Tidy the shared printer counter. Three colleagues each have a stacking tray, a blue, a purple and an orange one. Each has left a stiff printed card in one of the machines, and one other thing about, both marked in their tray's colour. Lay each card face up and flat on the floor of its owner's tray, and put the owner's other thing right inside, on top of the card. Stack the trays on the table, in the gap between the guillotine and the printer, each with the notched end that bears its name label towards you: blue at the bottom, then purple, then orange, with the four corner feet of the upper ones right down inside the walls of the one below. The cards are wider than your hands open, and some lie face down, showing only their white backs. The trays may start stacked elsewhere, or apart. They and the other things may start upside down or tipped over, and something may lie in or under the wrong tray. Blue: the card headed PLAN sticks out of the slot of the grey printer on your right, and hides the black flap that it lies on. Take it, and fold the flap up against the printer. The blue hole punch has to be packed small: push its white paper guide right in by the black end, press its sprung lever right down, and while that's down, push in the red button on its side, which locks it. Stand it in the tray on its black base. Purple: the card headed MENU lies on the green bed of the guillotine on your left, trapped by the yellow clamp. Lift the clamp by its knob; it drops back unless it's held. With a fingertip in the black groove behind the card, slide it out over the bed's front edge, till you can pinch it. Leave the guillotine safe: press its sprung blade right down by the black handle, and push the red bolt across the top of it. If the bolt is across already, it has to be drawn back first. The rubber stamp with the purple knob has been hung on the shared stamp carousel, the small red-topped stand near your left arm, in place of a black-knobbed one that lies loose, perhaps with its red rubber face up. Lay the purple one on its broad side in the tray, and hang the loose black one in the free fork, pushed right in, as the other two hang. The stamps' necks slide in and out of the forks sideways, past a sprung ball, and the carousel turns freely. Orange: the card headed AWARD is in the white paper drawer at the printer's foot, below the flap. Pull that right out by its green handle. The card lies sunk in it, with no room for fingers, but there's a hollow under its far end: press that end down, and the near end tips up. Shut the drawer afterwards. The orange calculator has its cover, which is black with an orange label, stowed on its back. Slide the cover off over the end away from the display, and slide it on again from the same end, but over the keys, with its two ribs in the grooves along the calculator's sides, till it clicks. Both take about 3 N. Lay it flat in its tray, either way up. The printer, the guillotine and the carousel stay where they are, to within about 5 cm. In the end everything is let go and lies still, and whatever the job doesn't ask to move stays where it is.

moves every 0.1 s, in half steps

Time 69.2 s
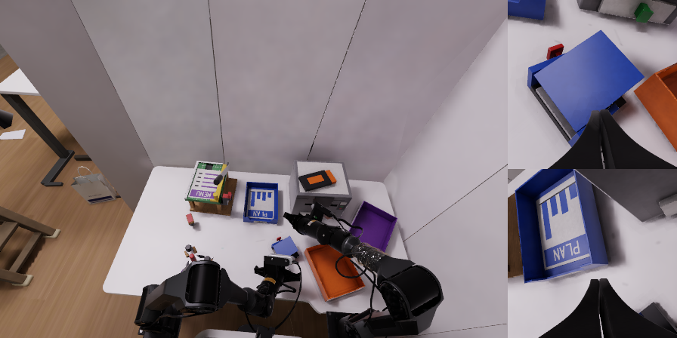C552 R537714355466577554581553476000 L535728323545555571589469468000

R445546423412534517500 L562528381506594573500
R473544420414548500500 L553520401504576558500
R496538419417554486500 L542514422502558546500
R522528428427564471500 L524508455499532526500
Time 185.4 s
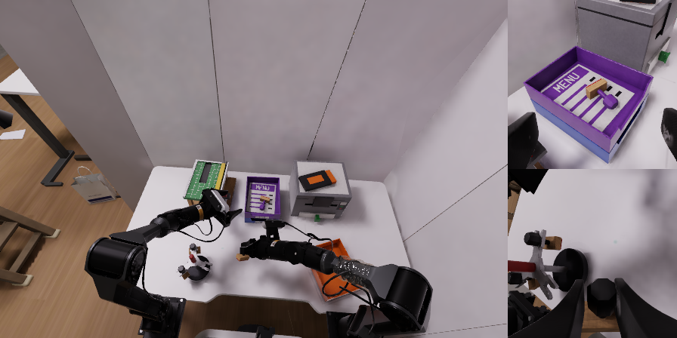C552 R494704325435567534575555536021 L489693365576538553557501418089

R454532493584454473490 L495512503
R433538482581448480490 L495510503
R417538470577444484490 L493510504
R405538447570440493490 L496508505
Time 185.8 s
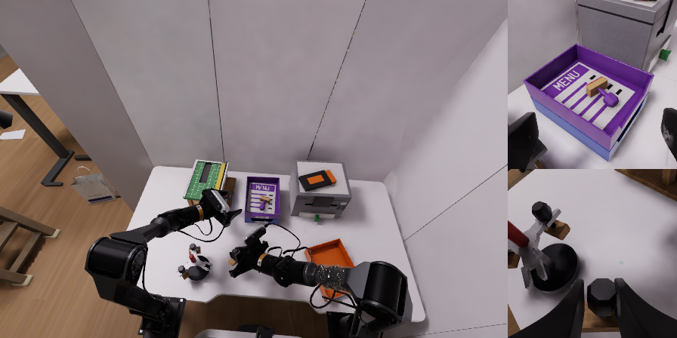C552 R483711320431559542564522574021 L489694365576539553557500418089

R400536429566436498490 L497506502
R420528432552446502490
R438520439537456504490
R465508465521474504490
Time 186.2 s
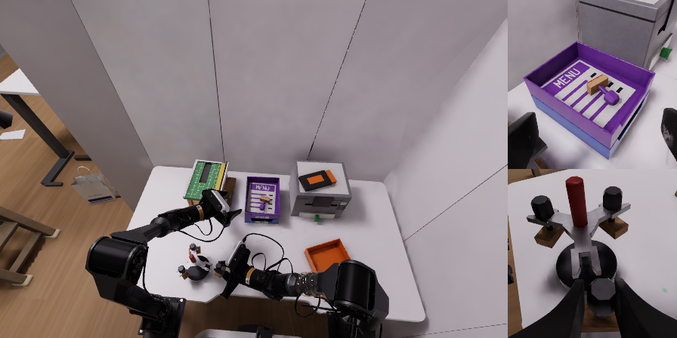C552 R471717310421550535541500591021 L489695365575540553557500418089

R483502482512486504490
R490498492507492503490
R494498494507494503490
R496498493504496502490
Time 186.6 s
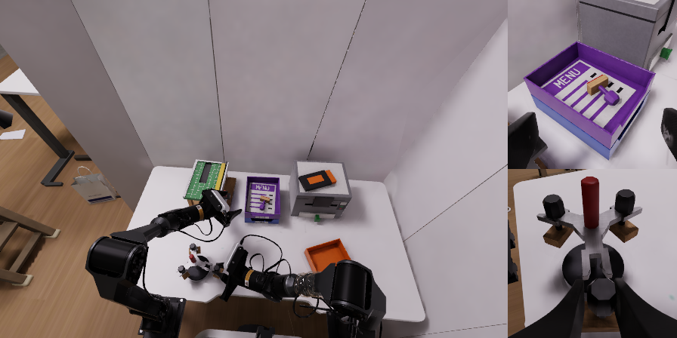C552 R470717309419548534538498592021 L489695365575540553557500418089

R497498495
R497500495
R500502496
R501504497
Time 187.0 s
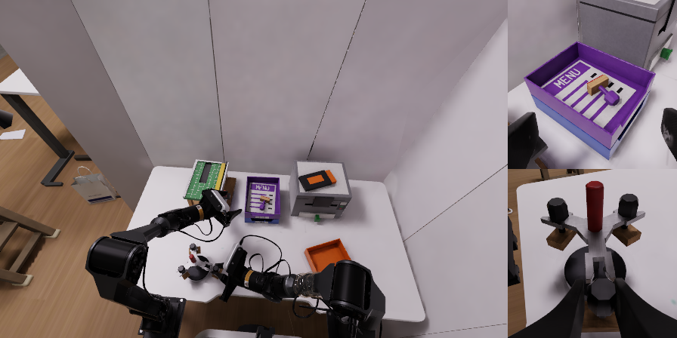C552 R469717309419547534537497593021 L488695365575539553557500418089

hold
hold
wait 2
R493500504500498500490
R485500506501494502490
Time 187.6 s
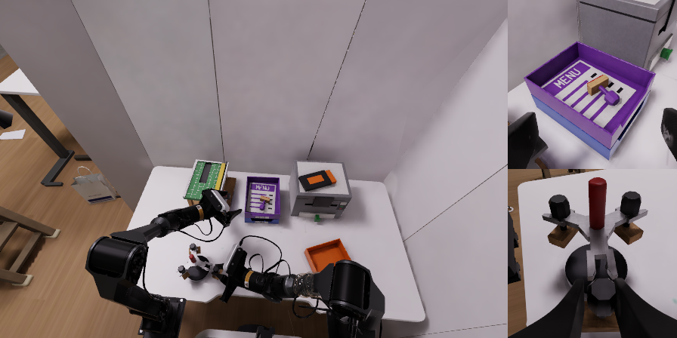C552 R469717308419547533536497593021 L488695365575539553558500418089

R478500511501492502490
R474496515501492502490
R481494516
R491496512
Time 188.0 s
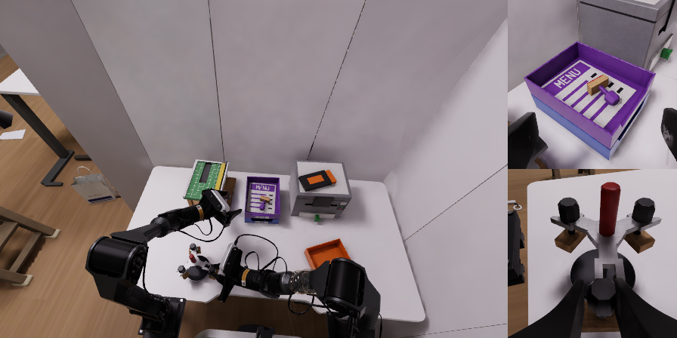C552 R466718308416547529530496595021 L488695365575539553558500418089

R489496513
R484496516
R479492519
R473488521
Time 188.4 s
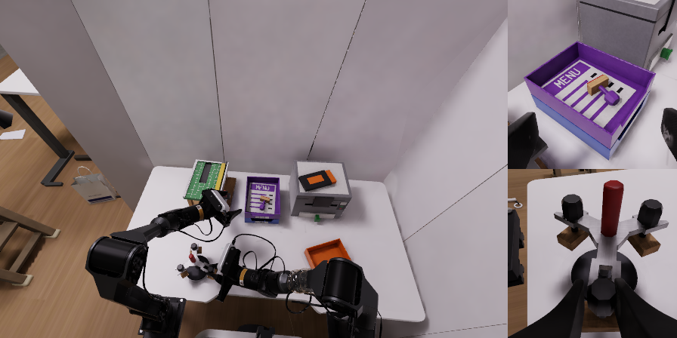C552 R465719308417548528530495595021 L488695365575539553558500418089

R476490519
R475490520
R475490520499504505490
R475490520499504505490
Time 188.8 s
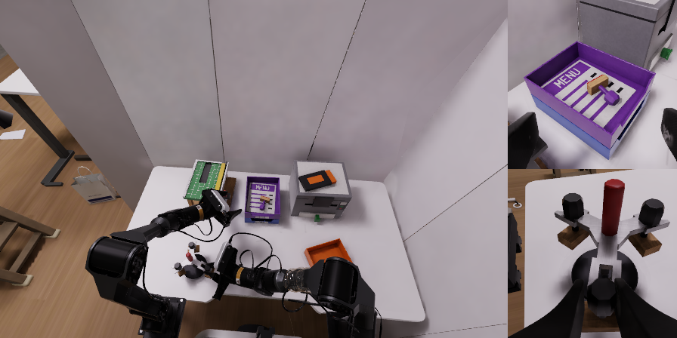C552 R462719309417548528530495595022 L488695365575540553558500418089

R474488518
R474488518
R480492517
R485494514
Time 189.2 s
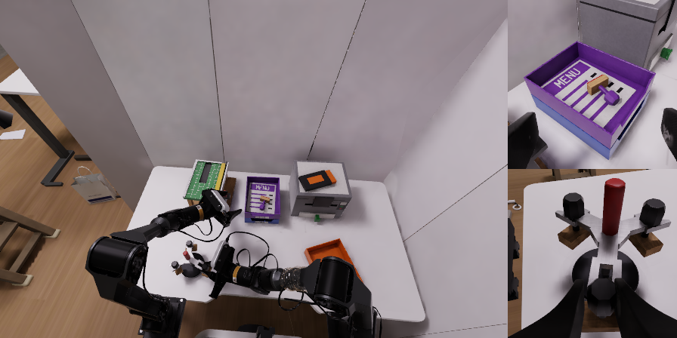C552 R459719310417548528530496595022 L488695365575540553558500418089

R491492512
R491492512
R491490512
R491490512
R493490511
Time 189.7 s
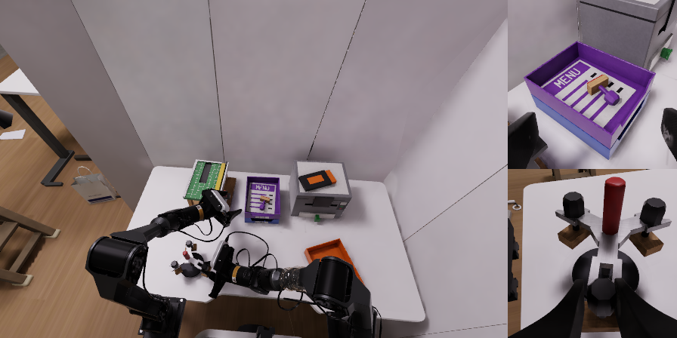C552 R459719311417548528530496595022 L488695365575540553558500418089

R494492510
R496492509
R498492508
R500492507
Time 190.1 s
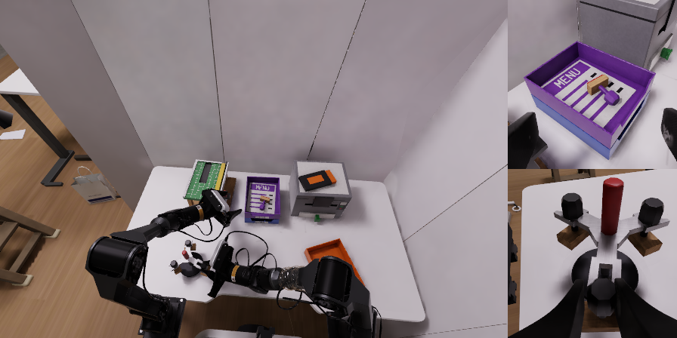C552 R459719311417547529531496595022 L488695365575540553558500418089

R499494505
R499494503
R498494501
R498494501
R497494499
R498496501
R498496501
R498496501
R497496499
R497496499
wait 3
R507492496500506500490
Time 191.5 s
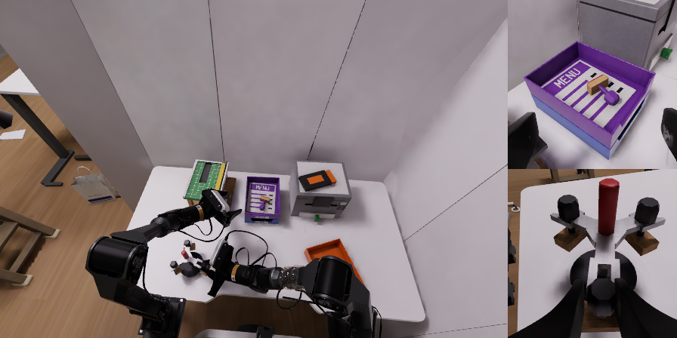C552 R458719312417547529531496595022 L488695365575540553558500418089

R515486494502512499490
R512482493502516496490
R507482491502516496490
R507500489500510493490
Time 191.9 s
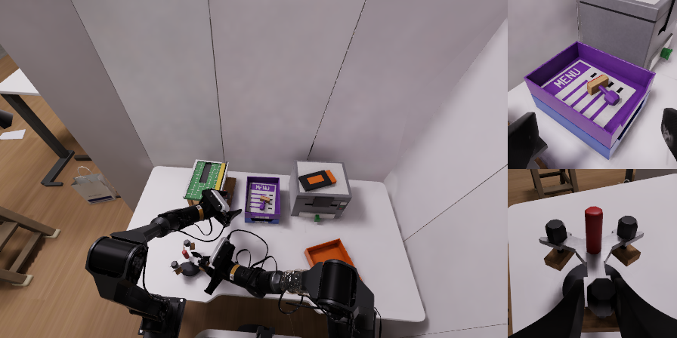C552 R458714314419544539542496591022 L488695365575540553558500418089

R511516487499502491490
R510518485499498491490
R509518483499496491490
R509518483499496491490
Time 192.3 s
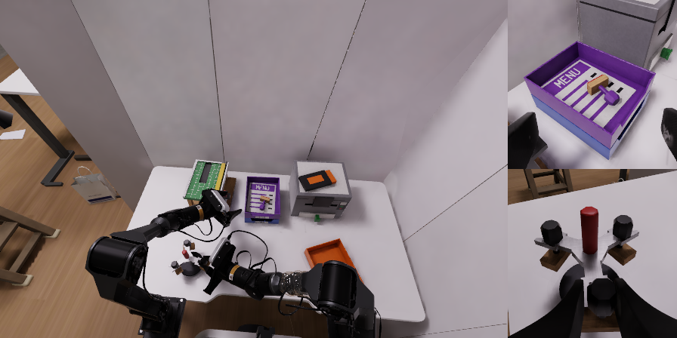C552 R459714314420544541544496590022 L488695365575540553558500418089

R508518481498494492490
R507518484498496492490
R509516488498496492490
R508514490499496494490
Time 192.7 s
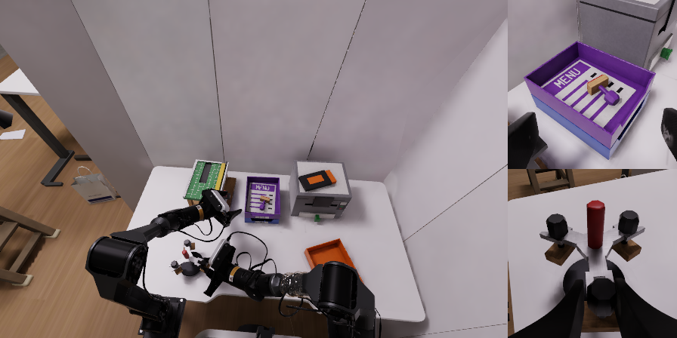C552 R459715313421546539542495591022 L488695365575540553558500418089

R507510496
R502504499
hold
hold
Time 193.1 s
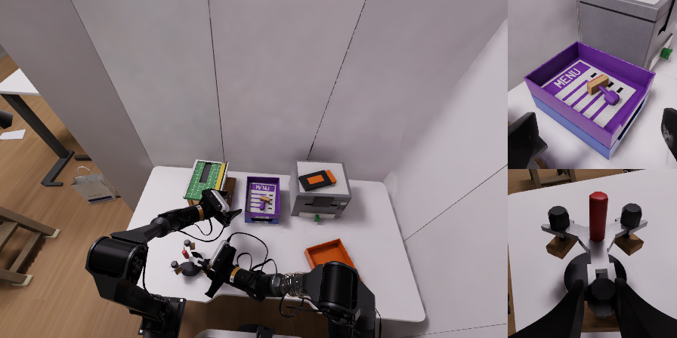C552 R460716312421548539541495591022 L488695365575540553558500418089

hold
R498500504
R494500506
R491500508
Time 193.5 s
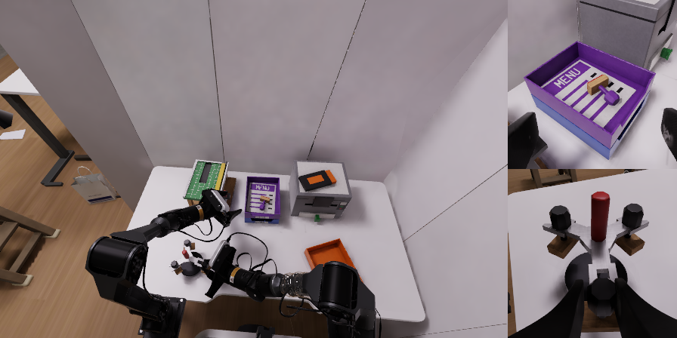C552 R459715312421548538541495591022 L488695365575540553558500418089

R489498509
R486500511
R485504514
R483506515
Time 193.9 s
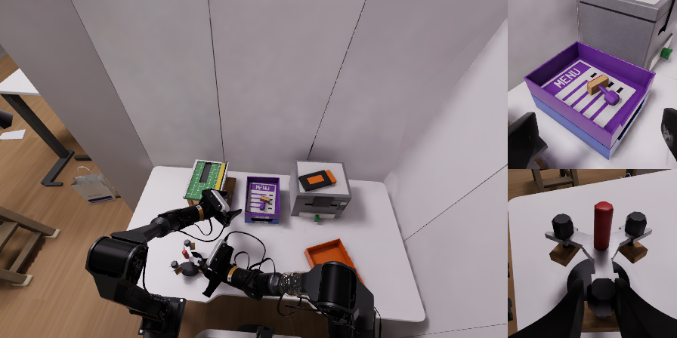C552 R457715312420547538540495591022 L488695365575540553558500418089

R483506515
R487506513
R489506513
R489508513
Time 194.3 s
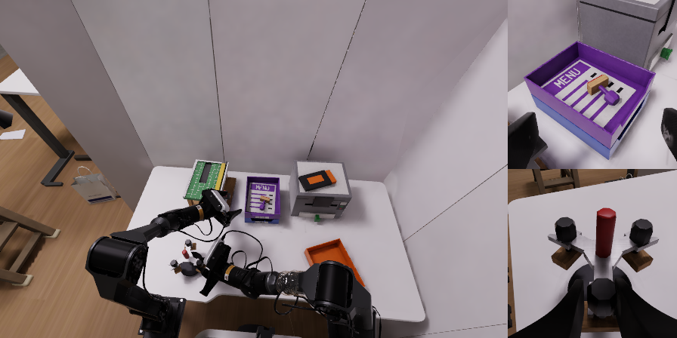C552 R455715313420547537540495592022 L488695365575540553558500418089

R489508513
R490506515
R490506515
R489506516
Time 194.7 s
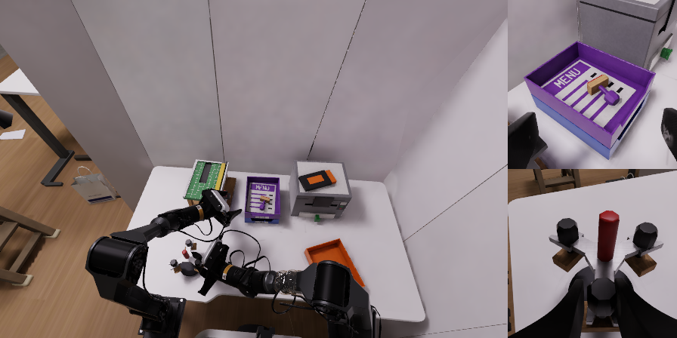C552 R453715313420547537539495592022 L488695365575540553558500418089

R489504516
R493504516
R498506513
R500508512
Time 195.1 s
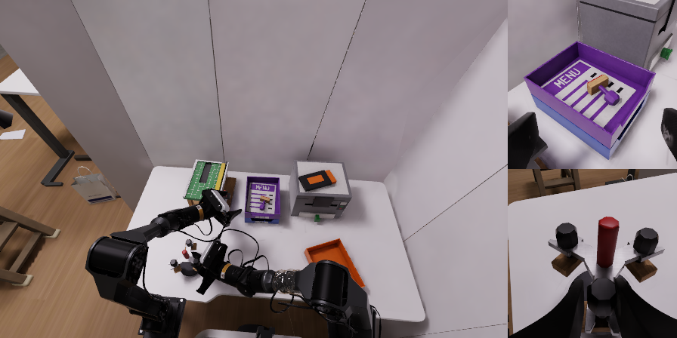C552 R452715314420547537539495592022 L488695365575540553558500418089

R500508512
R500506512
R501504509
R500502507
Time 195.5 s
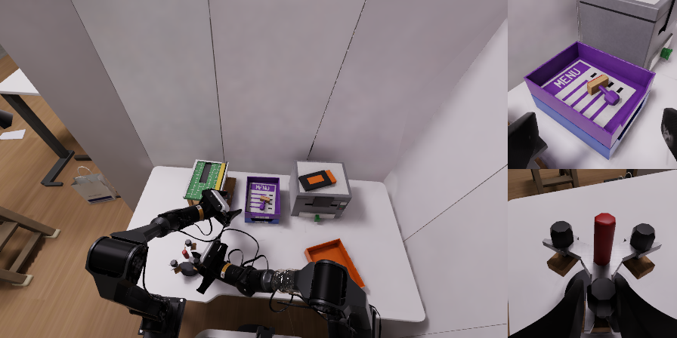C552 R452716315421548537540495591022 L488695365575540553558500418089

R499500505
hold
hold
R497496499
hold
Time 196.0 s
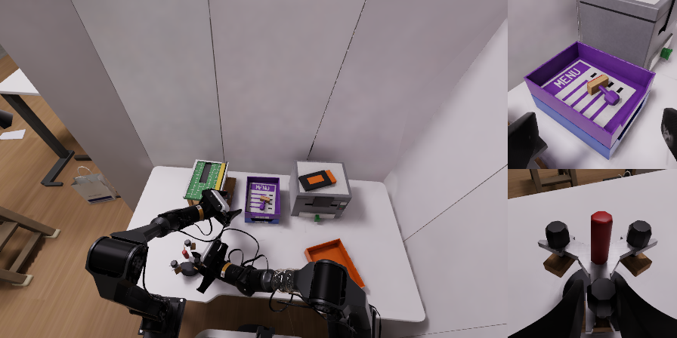C552 R453716315421548538541495591022 L488695365575540553558500418089

hold
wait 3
R497502499
R497506499
R499506498
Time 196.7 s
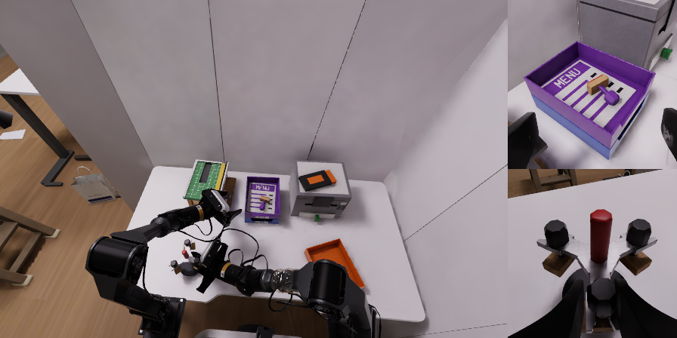C552 R452717315421548538541495591022 L488695365575540553558500418089

hold
R499500498501500502521
R499500498501500502521
R499500498501500502517
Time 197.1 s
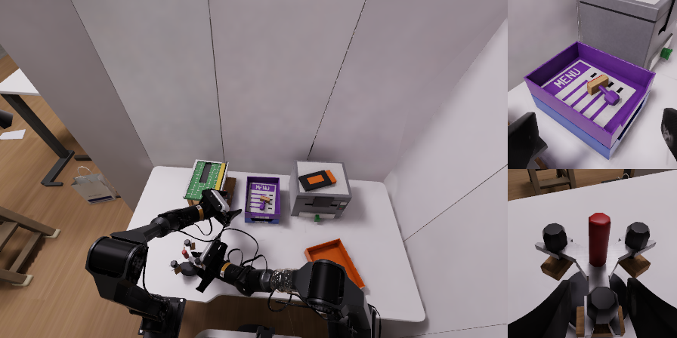C552 R452716316421547539541495591041 L488695365575540553558500418089

R502504496
R504508495
R504508495
R504508495
